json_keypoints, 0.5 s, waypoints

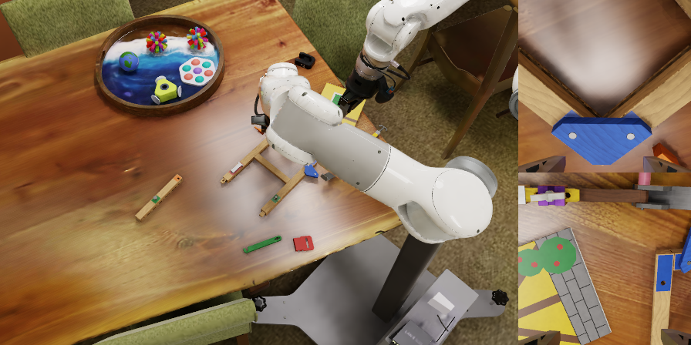R 357 -37 194, 9 15 -98, -4 99 15, 45. L 510 79 75, 19 -17 -97, 68 73 0, 35. Camera -33 693 1204, 36 -36 -86, -71 -70 0
{"right": {"points": [345.8, -55.2, 312.1, 358.4, -69.1, 189.1, 355.8, -4.7, 198.8]}, "left": {"points": [486.9, 100.0, 191.0, 528.7, 99.4, 75.2, 491.0, 59.1, 74.9]}}

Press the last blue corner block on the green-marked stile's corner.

{"right": {"points": [345.7, -55.3, 312.0, 358.4, -69.4, 189.0, 355.8, -4.4, 198.9]}, "left": {"points": [486.1, 99.3, 196.5, 527.5, 97.7, 80.6, 490.4, 58.1, 80.6]}}
